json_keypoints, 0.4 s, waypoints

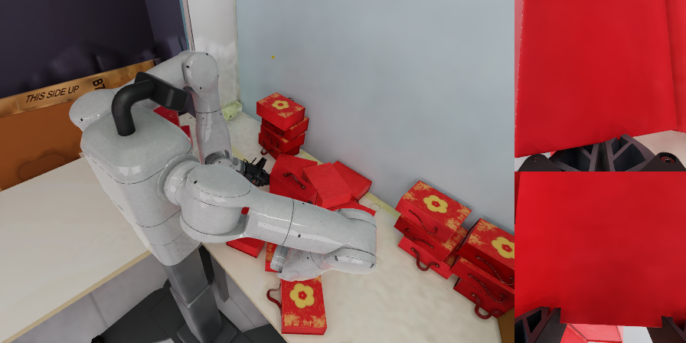R 404 -218 136, 93 33 -17, 19 -2 98, 52. L 425 -28 142, 68 -43 -60, -64 7 -77, 2. Camera -213 -501 980, 54 47 -70, 65 -76 0
{"right": {"points": [293.1, -257.4, 157.3, 397.5, -217.0, 101.3, 411.1, -218.1, 171.7]}, "left": {"points": [343.9, 22.8, 214.0, 418.0, -27.5, 133.3, 432.3, -29.1, 150.5]}}

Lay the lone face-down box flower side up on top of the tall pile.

{"right": {"points": [291.5, -263.1, 152.9, 395.6, -221.6, 96.8, 409.4, -223.2, 167.7]}, "left": {"points": [343.8, 29.5, 209.0, 417.5, -22.0, 128.8, 431.4, -23.5, 145.5]}}
